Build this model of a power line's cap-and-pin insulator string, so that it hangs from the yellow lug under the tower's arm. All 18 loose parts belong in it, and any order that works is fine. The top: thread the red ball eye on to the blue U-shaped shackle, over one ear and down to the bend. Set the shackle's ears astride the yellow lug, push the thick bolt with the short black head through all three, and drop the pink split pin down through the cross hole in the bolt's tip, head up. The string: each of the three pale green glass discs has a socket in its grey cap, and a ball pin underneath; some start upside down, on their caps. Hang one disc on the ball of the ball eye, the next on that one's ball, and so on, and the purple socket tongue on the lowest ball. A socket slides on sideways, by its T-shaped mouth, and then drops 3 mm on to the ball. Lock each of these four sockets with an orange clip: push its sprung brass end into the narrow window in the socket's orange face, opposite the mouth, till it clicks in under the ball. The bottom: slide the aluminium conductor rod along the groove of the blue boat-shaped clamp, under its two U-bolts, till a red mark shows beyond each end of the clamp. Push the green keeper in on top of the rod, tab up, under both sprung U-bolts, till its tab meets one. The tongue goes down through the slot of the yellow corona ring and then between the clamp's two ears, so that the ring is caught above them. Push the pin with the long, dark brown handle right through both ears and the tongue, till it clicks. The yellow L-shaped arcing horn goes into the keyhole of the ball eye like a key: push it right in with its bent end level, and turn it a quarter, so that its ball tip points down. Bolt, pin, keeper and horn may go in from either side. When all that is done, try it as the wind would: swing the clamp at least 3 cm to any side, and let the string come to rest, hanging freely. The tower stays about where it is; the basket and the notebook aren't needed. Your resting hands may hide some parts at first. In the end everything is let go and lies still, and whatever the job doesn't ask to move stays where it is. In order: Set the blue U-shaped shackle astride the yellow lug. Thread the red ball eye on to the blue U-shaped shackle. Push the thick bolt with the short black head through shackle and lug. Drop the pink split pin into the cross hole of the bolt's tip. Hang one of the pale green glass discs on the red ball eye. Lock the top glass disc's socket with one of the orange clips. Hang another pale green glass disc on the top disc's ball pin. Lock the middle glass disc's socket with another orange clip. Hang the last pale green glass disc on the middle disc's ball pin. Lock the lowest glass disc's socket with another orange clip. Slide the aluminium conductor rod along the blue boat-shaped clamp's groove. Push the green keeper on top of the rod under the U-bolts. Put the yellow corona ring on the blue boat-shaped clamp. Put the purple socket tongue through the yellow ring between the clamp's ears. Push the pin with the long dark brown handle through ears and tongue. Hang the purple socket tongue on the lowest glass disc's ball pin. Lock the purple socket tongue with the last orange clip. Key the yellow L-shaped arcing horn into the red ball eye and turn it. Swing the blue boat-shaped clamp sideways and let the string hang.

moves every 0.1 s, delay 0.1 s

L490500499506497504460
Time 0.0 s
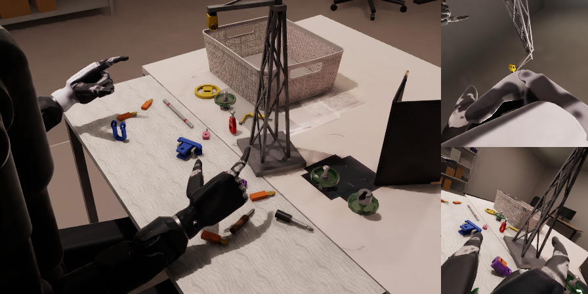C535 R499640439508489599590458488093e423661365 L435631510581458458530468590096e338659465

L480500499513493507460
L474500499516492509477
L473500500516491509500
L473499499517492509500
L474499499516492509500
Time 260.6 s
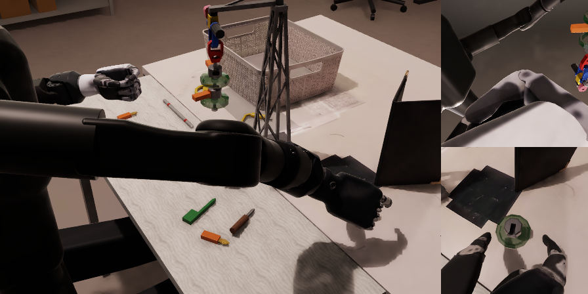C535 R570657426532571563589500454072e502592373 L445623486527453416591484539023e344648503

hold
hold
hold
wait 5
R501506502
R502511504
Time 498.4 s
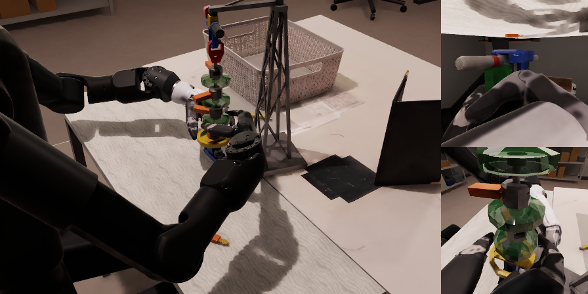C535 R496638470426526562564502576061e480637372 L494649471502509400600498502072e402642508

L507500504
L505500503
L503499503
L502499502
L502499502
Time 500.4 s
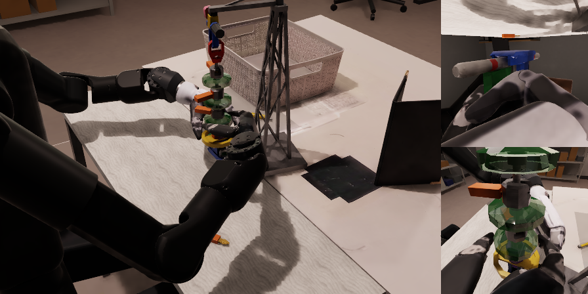C535 R497638470426526563565502576061e480636372 L496649471502508400600497502072e405642508

L499505501
L499505501
L499504501
L499503501
L499503500
L499502501
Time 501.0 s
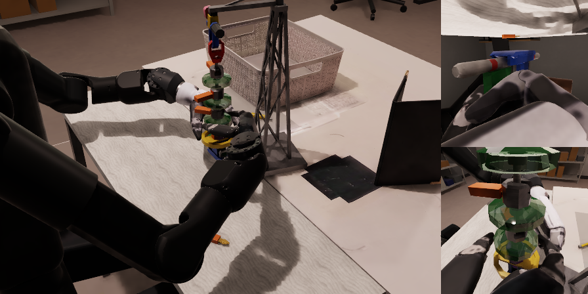C535 R496639470426526562565502576061e480636372 L496650471502508400600497502072e405642508

hold
R500500500500500500521
R500499500500500500521
R500500500500500499511
R503501500 L498500497
R503501500 L498500496
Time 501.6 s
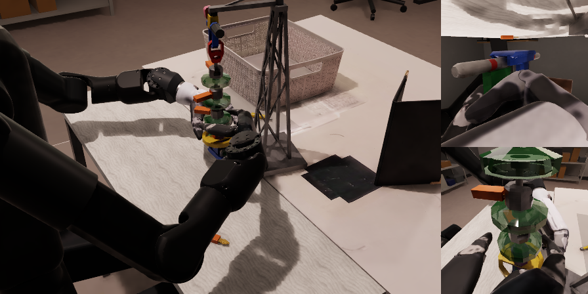C535 R495638470425526561564502577069e480636372 L497650472503508400600497503072e404642508

R502501500 L499500496
L499500497
L499500498
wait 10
R508497494
R516494488
R520492478499499498460
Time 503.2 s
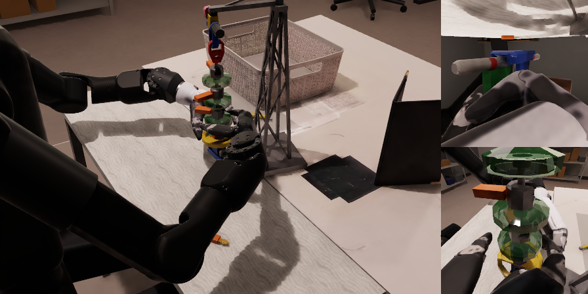C535 R497638468426526561564502577070e481635370 L496650472503508400600497503072e405642508

R522490472498498495460
R511493466496495489480
R500498464495494484500
R495500463494493482500
R494504462492493483500
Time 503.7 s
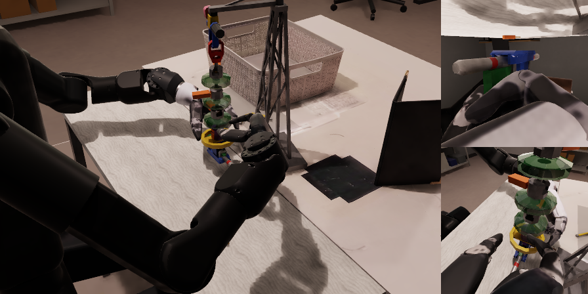C535 R501635456427541555559495581034e485630361 L496650471502508400600497502072e405642508

R494505462491494483500
R494504462491494483500e505479464
R495505462490493483500e504478465
R497506462490494483500
R497507465490495484500
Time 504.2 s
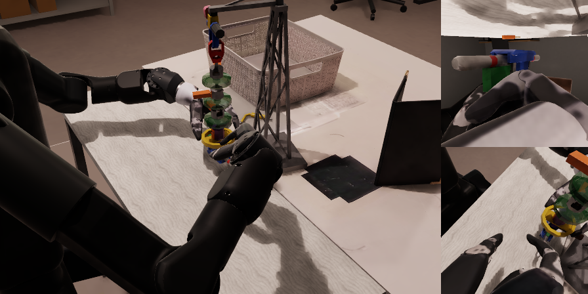C535 R497637440438567540547491588034e487622347 L496650471502508400600497502072e405642508

R495510467489494484500
R495513473488494484500
R496514478488495485500
R495519487488495486500
R496522495488495485500
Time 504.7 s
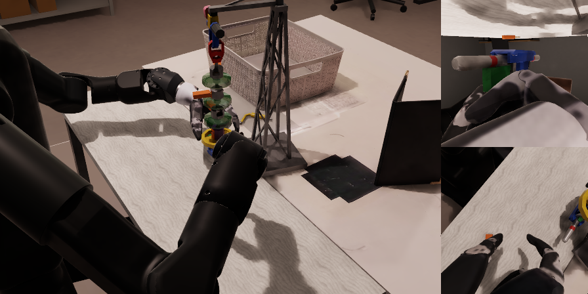C535 R495646426459590518536498593034e487616339 L496650471502508400600497502072e405642508

R495522503489494485500
R494521509490494485500
R493519514491494485500
R493517517492494485500
R493513520494494484500e501517529
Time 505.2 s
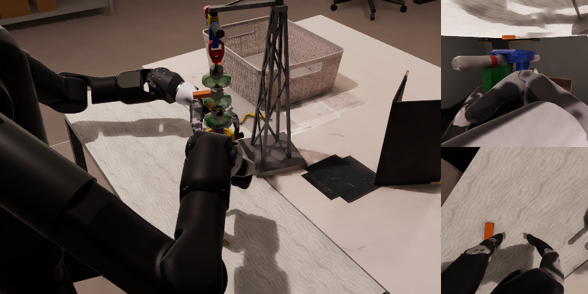C535 R495657428484599499530506595034e489617344 L496650471502508400600497502072e405642508

R493510521495494483500e498520529
R490508522497494484500
R489507520497494485500
R491504517499495483500
R492504515500496483500e486525519
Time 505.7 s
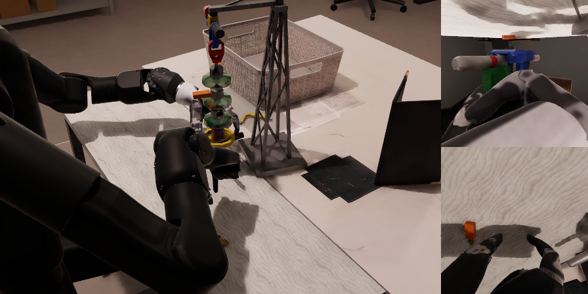C535 R495662435517598490525505597034e488624355 L496650471502508400600497502072e405642508

R490507507499497483500e479532511
R486513500499499485500
R484515490498501486500
R487512485497503485500e470531494
R489509479496505486500e465533492
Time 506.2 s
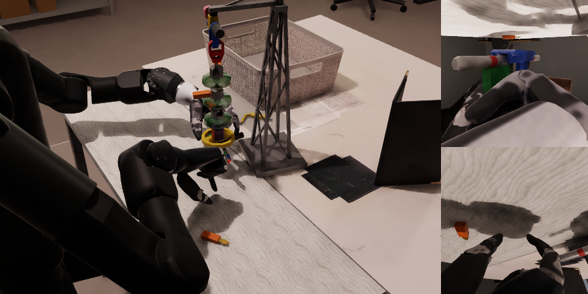C535 R494663435554584489525497597034e478636358 L496650471502508400600497502072e405642508

R486511475495507488500
R486508473494508489500
R485508474494508493500
R482510478496507498500
R487506483497505498500
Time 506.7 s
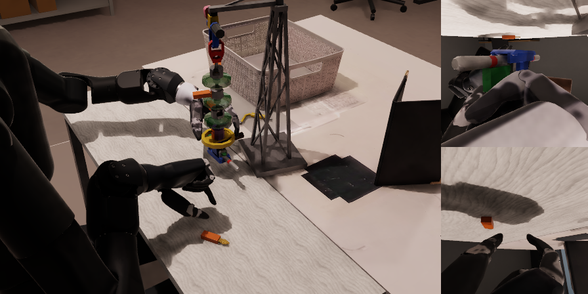C535 R491664423569568475535498594034e458651354 L496650471502508400600497502072e405642508

R492503486497505498500
R494502488497504498500e476509498
R495502490498503499500
R495502492499503499500
R497500493498503498500
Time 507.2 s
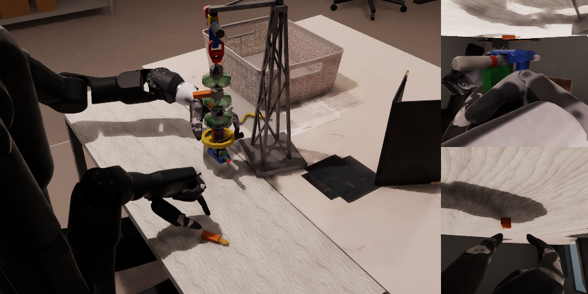C535 R490664418570564469541499591034e448655353 L496650471502508400600497502072e405642508

R497500493498502498500e482506500
R497500493498502499500e481506499
R496502495
R497502499
hold
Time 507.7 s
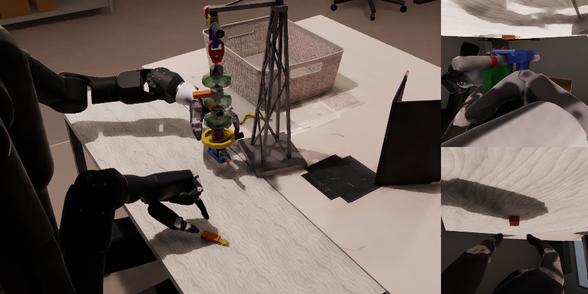C535 R489663415571561465543501590034e443657352 L496650471502508400600497502072e405642508

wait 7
R503506498 L499500500
R506511497501500499500 L499500499
R506512495 L499500500
R505512494e491501494 L498500500
R504510496e490501496 L497500499
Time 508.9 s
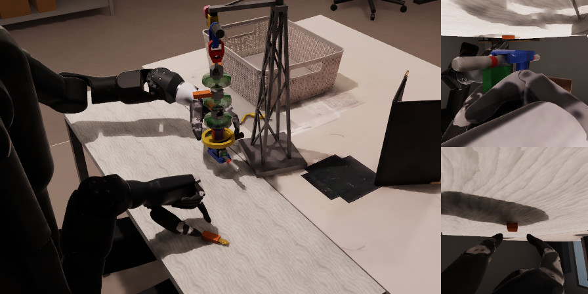C535 R491667415572561467543499590034e442657350 L496650471502508400600497502072e404642508

R502509496 L498500499
R501508497 L498500499
R502508498 L497500499
R502505498 L497501499
R501503498499501500487 L498501499
